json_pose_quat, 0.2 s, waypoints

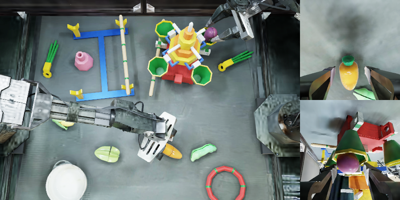R 273 -215 140, -20 76 -62, -97 -23 3, 44. L -71 -72 28, -14 -21 -97, 86 -52 -1, 49. Camera -151 -21 908, 26 0 -97, 0 -100 0
{"right": {"position": [0.273, -0.215, 0.140], "rotation": [0.261, -0.700, 0.565, 0.351], "gripper": 0.044}, "left": {"position": [-0.071, -0.072, 0.028], "rotation": [0.058, 0.864, 0.487, -0.112], "gripper": 0.049}}

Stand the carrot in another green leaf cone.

{"right": {"position": [0.276, -0.226, 0.149], "rotation": [0.264, -0.700, 0.563, 0.350]}, "left": {"position": [-0.075, -0.075, 0.017], "rotation": [0.059, 0.867, 0.482, -0.113], "gripper": 0.050}}
